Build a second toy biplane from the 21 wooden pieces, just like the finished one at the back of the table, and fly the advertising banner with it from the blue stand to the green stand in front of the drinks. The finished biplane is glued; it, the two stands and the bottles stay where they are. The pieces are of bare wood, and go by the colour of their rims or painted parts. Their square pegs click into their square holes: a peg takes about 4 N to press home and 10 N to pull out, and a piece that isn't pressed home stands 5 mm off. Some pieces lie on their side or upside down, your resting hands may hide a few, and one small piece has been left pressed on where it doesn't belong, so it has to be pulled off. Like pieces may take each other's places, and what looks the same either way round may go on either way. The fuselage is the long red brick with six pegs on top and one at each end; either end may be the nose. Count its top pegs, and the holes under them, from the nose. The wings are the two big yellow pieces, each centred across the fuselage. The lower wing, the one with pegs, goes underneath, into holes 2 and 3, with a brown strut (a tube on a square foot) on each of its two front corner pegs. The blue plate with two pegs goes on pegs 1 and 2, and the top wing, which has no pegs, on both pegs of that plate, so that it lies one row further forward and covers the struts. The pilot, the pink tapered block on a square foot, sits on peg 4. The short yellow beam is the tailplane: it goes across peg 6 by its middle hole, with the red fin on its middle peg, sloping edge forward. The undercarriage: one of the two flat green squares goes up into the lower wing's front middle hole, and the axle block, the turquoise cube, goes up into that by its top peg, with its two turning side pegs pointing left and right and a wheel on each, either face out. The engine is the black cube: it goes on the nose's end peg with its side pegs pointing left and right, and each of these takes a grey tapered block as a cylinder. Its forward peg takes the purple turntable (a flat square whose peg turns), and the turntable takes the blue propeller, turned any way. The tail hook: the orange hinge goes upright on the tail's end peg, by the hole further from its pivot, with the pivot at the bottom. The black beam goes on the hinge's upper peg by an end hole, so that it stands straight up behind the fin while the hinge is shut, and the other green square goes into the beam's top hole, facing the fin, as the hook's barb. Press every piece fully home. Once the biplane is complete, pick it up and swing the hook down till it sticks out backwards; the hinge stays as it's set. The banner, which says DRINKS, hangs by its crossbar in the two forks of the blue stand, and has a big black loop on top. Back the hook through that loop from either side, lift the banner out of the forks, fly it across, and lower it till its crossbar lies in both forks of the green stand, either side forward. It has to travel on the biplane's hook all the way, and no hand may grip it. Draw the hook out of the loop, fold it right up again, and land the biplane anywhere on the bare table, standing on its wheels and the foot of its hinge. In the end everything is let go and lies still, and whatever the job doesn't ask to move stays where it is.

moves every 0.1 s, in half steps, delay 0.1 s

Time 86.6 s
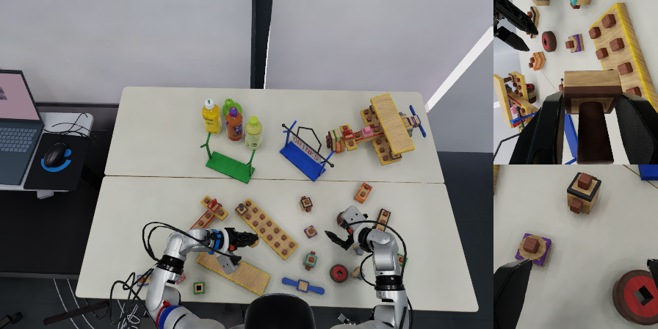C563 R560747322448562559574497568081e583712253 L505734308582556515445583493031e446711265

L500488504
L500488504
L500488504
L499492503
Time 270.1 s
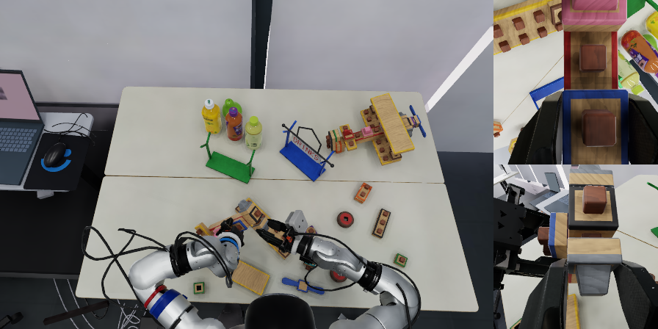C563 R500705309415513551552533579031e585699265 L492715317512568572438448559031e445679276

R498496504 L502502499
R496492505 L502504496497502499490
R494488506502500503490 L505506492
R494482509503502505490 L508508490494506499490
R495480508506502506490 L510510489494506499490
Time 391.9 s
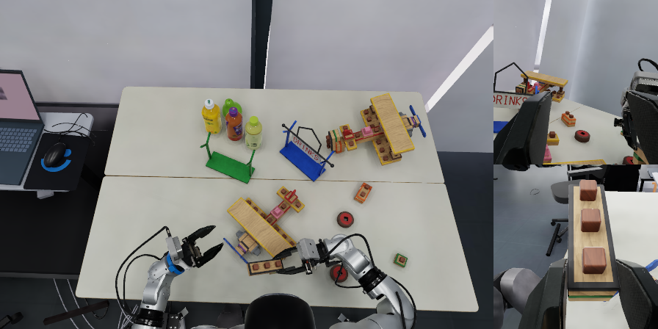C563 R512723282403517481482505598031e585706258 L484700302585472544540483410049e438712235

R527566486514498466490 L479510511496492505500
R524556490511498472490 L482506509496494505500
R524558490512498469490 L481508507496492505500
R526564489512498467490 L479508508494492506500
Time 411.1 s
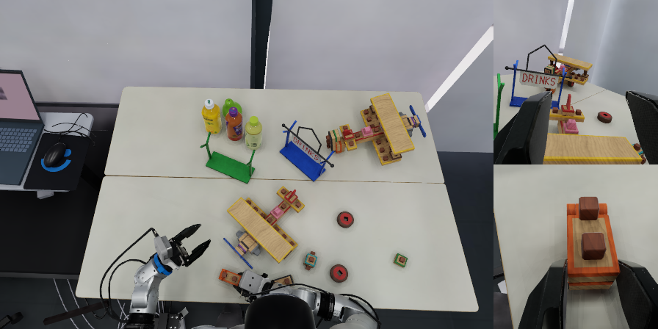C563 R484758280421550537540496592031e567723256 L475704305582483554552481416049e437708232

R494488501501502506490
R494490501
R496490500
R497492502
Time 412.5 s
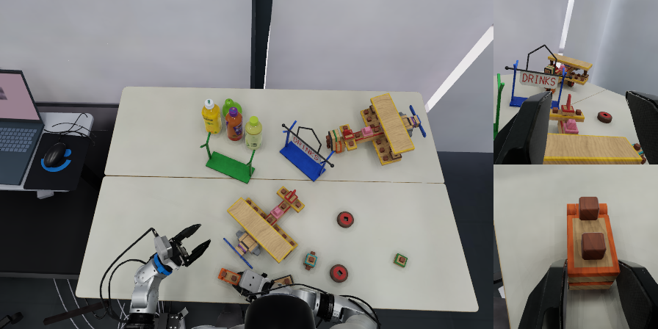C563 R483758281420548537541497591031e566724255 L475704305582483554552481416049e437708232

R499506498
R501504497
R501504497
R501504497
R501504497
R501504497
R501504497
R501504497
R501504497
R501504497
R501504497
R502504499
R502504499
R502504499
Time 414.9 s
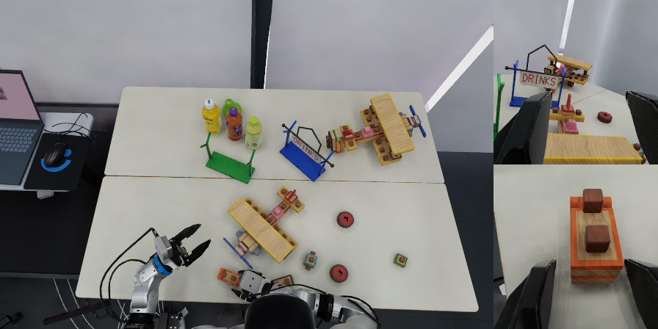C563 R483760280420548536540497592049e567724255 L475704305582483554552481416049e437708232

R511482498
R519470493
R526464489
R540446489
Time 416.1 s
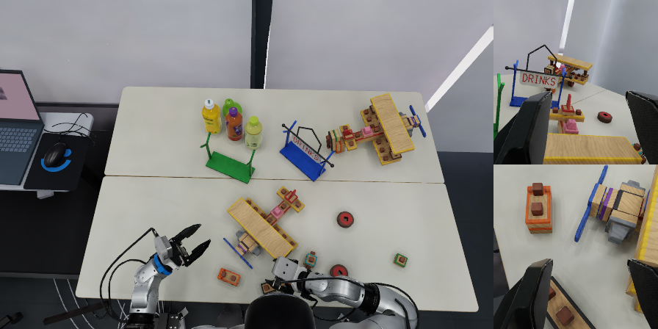C563 R509740284429560537543496590053e585706257 L475704305582483554552481416049e437708232

R593458502475504466500
R583462486476498468500
R560476487481496477500
R563482496484500477500
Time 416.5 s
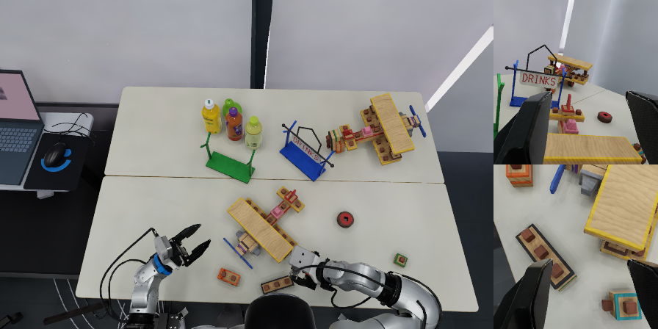C563 R527734285445578529542496590053e590689258 L475704305582483554552481416049e437708232

R574486509484504474500
R574486518486508473500
R577488523488510472500
R585490520485510472500
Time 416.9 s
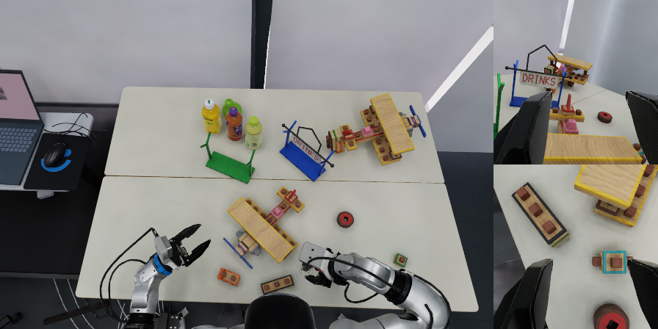C563 R536732284455587521540499592053e591683257 L475704305582483554552481416049e437708232

R584494518488510472500
R586494522488510472500
R588496521487510471500
R587496524489512471500
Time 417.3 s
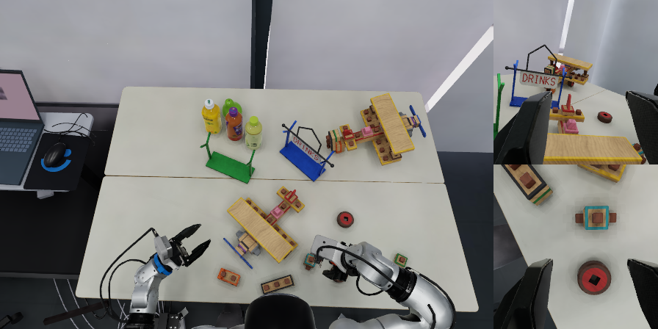C563 R551730286471595513541500591053e591678257 L475704305582483554552481416049e437708232

R590502520488512472500
R593504518488510472500
R596504518489510471500
R598506517489510471500
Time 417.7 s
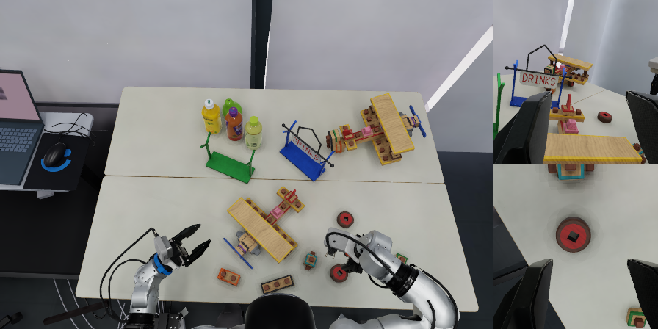C563 R563730288485599507543500590053e591675256 L475704305582483554552481416049e437708232

R598508517489510471500
R600506518490510473500
R571502515496508482500
R569506514497506483500
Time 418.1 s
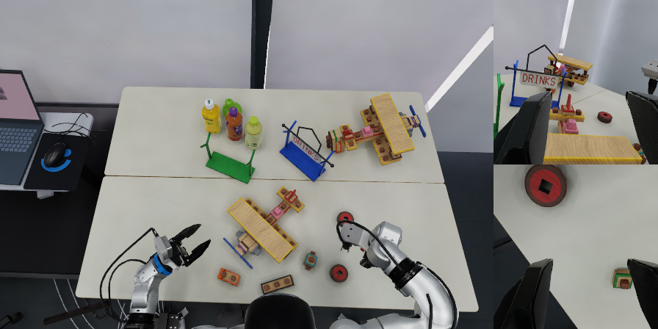C563 R579732290501600500545500589053e590674257 L475704305582483554552481416049e437708232

R574510513498506485500
R591514514496508482500
R566508511499508487500
R566512511502506492500
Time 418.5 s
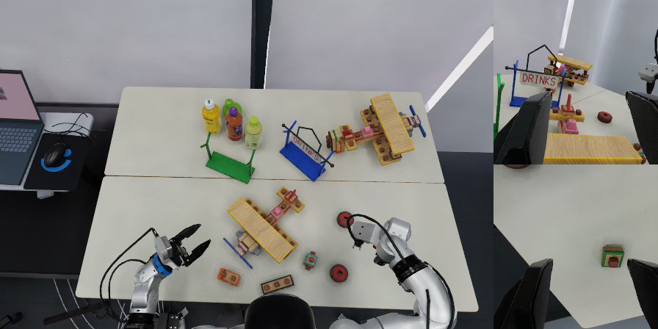C563 R591735291510599495545499589053e590675257 L475704305582483554552481416049e437708232

R574520509502506496500
R587528512503506498500e499506506
R561514512503504498500e497500507
R554522504504506500500
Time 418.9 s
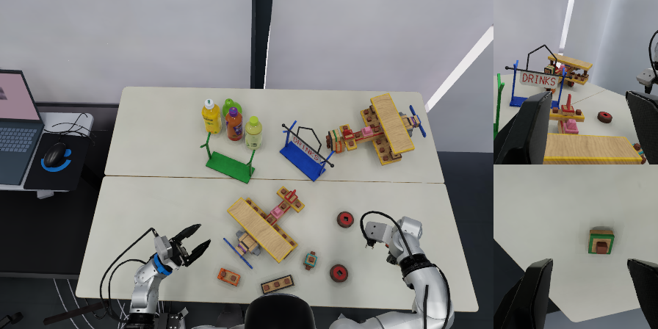C563 R602739293513599495545499589053e590677258 L475704305582483554552481416049e437708232

R551532499504506500500
R555534501504508500500
R551524503504508500500
R540512504503506498500
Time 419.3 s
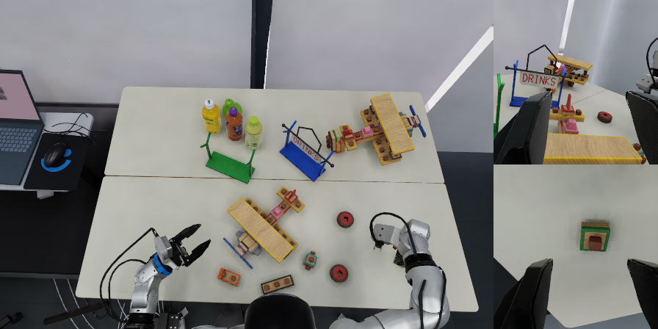C563 R608745292513599494544500590053e590679260 L475704305582483554552481416049e437708232

R531510500505508497500
R525512499505508497500
R522514498503508498500
R521510499503506498500
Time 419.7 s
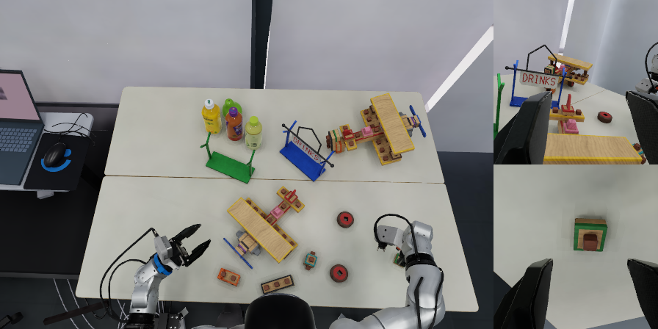C563 R612749292513599494544500590053e589682261 L475704305582483554552481416049e437708232

R521508499503508498500
R521508499503508498500
R521508499503508498500
R521504499505508497500
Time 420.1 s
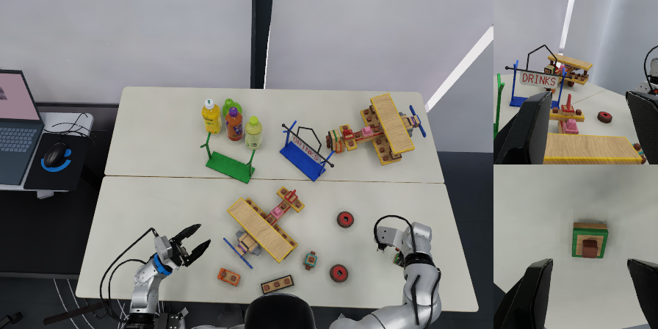C563 R613752292512599494544500590053e589684263 L475704305582483554552481416049e437708232

R518498498505508497500
R516494499503508498500
R516494499503508498500
R516492499503508498500
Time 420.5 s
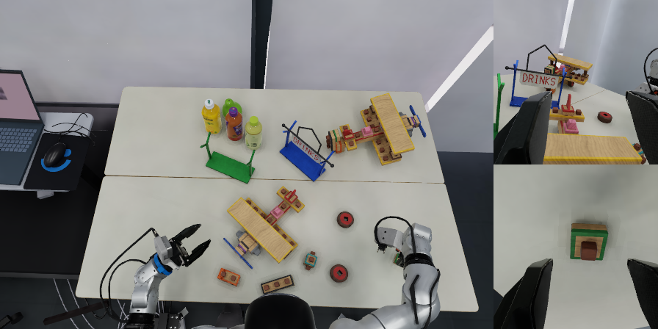C563 R613754292512599495544499590053e589685263 L475704305582483554552481416049e437708232

R515492498503508498500
R511494498502506499500
R509496499
R506496501
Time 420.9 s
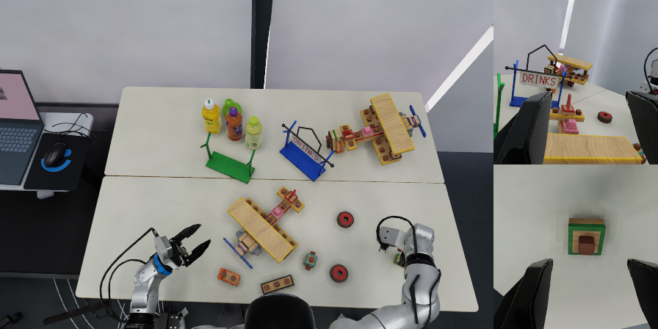C563 R614753292512599495546498589053e589685263 L475704305582483554552481416049e437708232

hold
hold
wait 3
R501516497
R502530496
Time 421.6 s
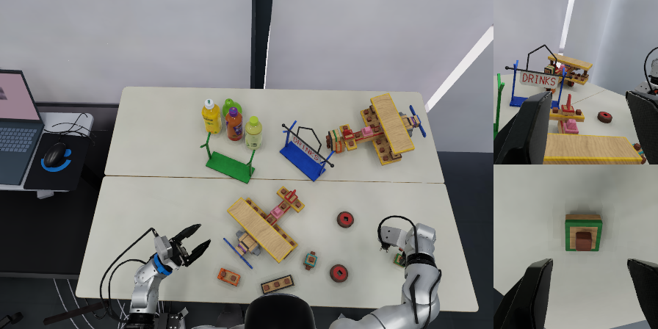C563 R615753292513599496547498588053e588686263 L475704305582483554552481416049e437708232

R504540495
R505534497
R507526496
R505516497
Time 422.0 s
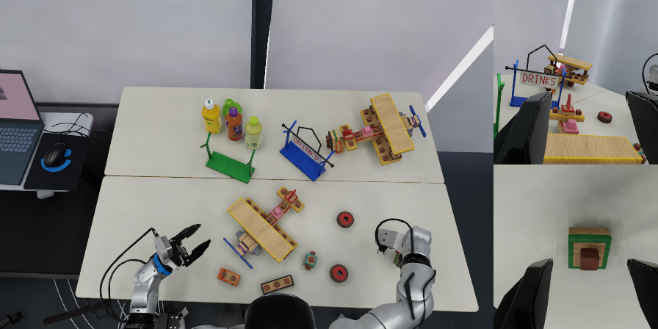C563 R615759292512599495546499589053e587689264 L475704305582483554552481416049e437708232

R505514497
R505514497
R504518495
R504518495
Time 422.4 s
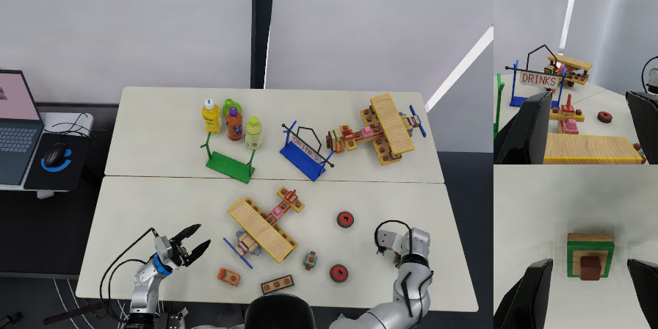C563 R615762292512599496546498589053e587691265 L475704305582483554552481416049e437708232

R504518495
R505512497
R505506497501502497463
R504502495501502497463
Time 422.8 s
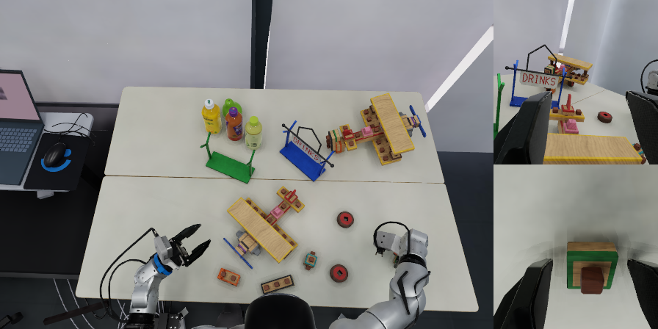C563 R616764292512599496546498589047e586693266 L475704305582483554552481416049e437708232

R503502493499502498476
R503502493499502498487
R504502495499500498487
R502502496500500500487
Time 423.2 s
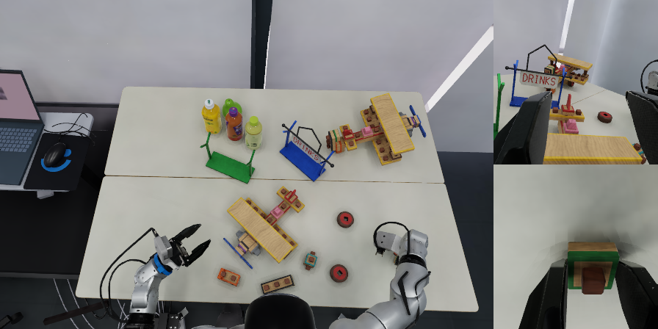C563 R616764292513599496547497588031e586693266 L475704305582483554552481416049e437708232

R502502496
R502502496
R502502496
R502502496
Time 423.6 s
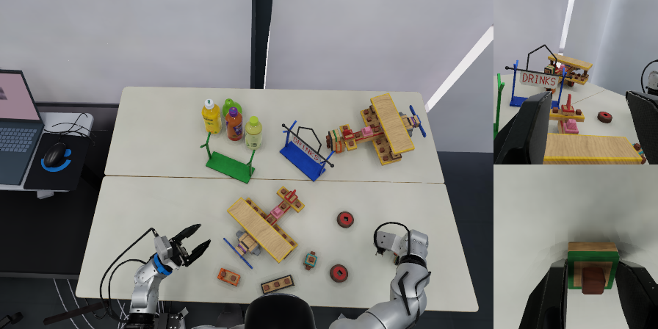C563 R616764292513599497547497588031e586693265 L475704305582483554552481416049e437708232

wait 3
R502502496
R496484498
R489466497502500499490
R461464510498484504490
R443470521494470506490
R430482524491458508490
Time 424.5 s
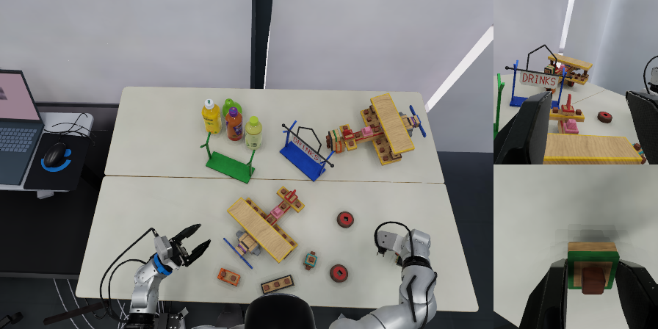C563 R613759292512599497544497590031e588688263 L475704305582483554552481416049e437708232

R433484520489456505490
R427486519489456505490
R424486518490454504490
R419488517493454504490
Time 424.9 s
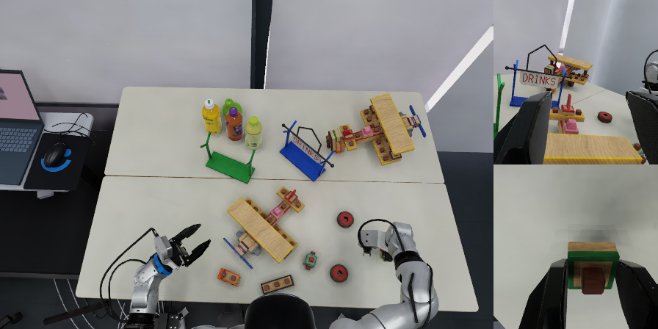C563 R602757295509599494521504598031e588685264 L475704305582483554552481416049e437708232

R419488517493452504490
R418488515495452503490
R417488514497452502490
R417486511498452501490
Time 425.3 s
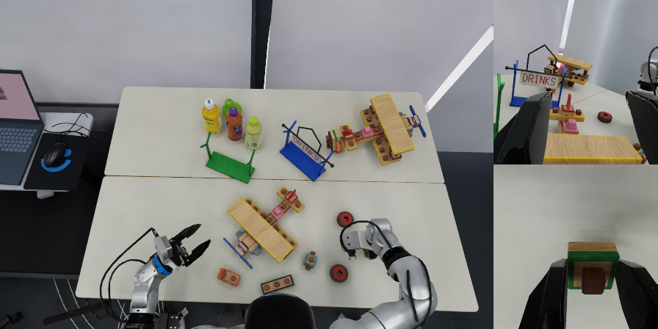C563 R589755297508599491495509599031e587684266 L475704305582483554552481416049e437708232

R417486511498452501490
R419486510501452502490
R421486509503452501490
R422484506506452501490
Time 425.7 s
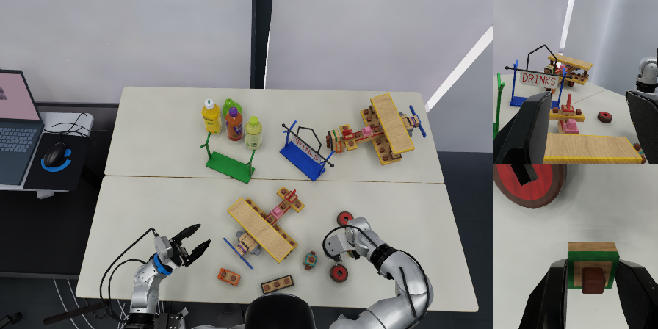C563 R577754298509599492469511594031e585683269 L475704305582483554552481416049e437708232

R422484506506452501490
R426484501506452501490
R427484500506450501490
R432484497508450502490
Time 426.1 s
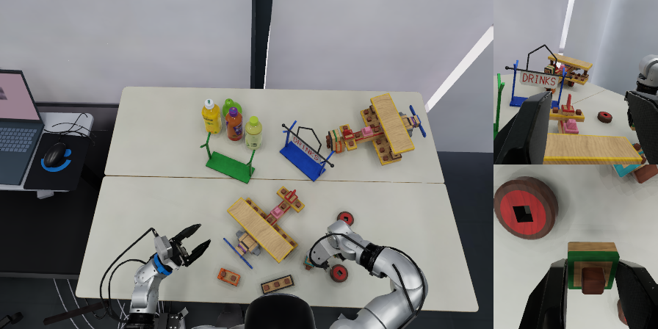C563 R565752298510599496445509583031e583683272 L475704305582483555552481416049e437708232

R434486496511452503490
R439486493511452503490
R446488493512454504490
R461488498509466504490
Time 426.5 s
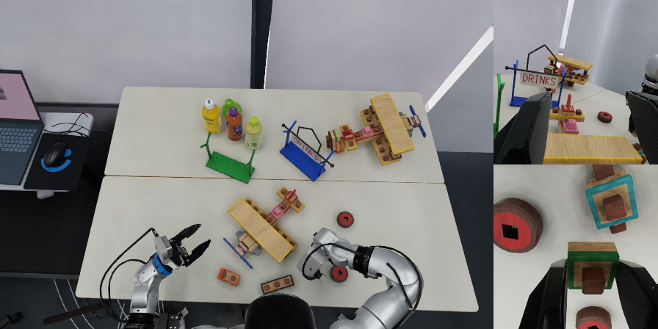C563 R556751297509600501426506567031e581683274 L475704305582483555552481416049e437708232

R467492497509468504490
R470492497509470504490
R471492495509468504490
R476492496508476505490
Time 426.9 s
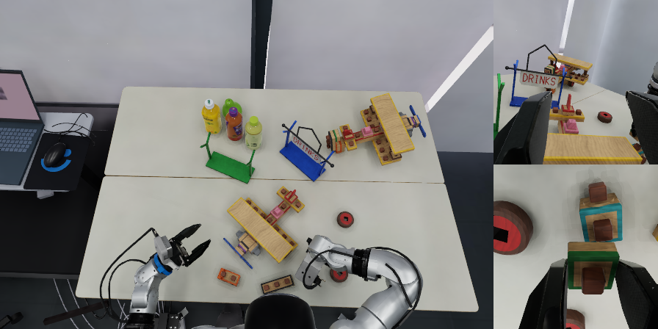C563 R553751295507600505417503555031e581683274 L475704305582483555552481416049e437708232

R482496497509478504490
R485500498509478504490
R485506495509476504490
R486506492507476503490
